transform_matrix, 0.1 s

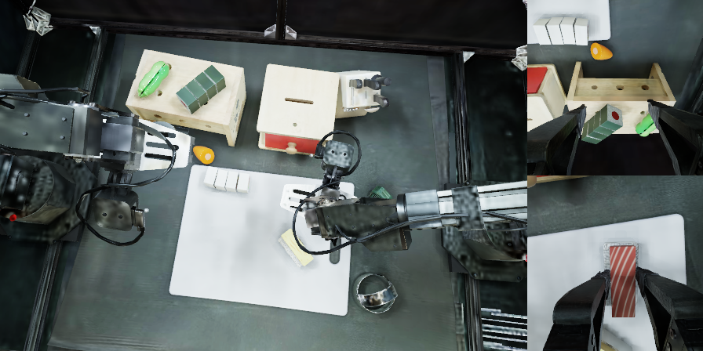R 31 -108 43, 33 -7 -94, -16 -99 2, 24. L 69 174 214, 26 -1 -97, 5 100 0, 61. Camera -104 -3 728, 25 2 -97, 8 -100 0
right matrix: 0.929 -0.162 0.332 0.031 -0.147 -0.987 -0.071 -0.108 0.339 0.018 -0.941 0.043; gripper: 0.024
left matrix: -0.965 0.054 0.258 0.069 0.053 0.999 -0.014 0.174 -0.258 0.000 -0.966 0.214; gripper: 0.061

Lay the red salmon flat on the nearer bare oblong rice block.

right matrix: 0.929 -0.162 0.333 0.031 -0.149 -0.987 -0.064 -0.107 0.339 0.010 -0.941 0.045; gripper: 0.042
left matrix: -0.965 0.053 0.258 0.069 0.052 0.999 -0.013 0.174 -0.258 0.001 -0.966 0.214; gripper: 0.055
